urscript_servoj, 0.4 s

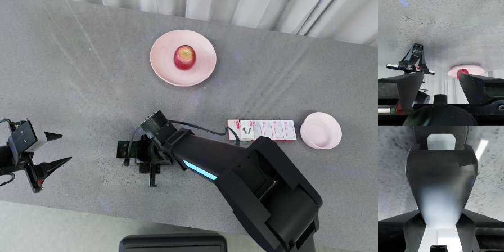R joints 42 130 72 -9 -22 -45, 288 105 20, -1 53 -85, -100 -2 0, 33. L joints 32 97 49 -43 51 93, 285 279 150, 39 -66 -64, 86 52 -1, 60. Camera 150 7 715, 33 -6 -94, 0 -100 6
servoj([0.7276, 2.2708, 1.2556, -0.1646, -0.3811, -0.7856]) # right
rq_move(155) # right
servoj([0.5630, 1.6971, 0.8509, -0.7523, 0.8926, 1.6204]) # left
rq_move(74) # left

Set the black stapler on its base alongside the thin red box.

servoj([0.7274, 2.2411, 1.2613, -0.1823, -0.3960, -0.7886]) # right
rq_move(173) # right
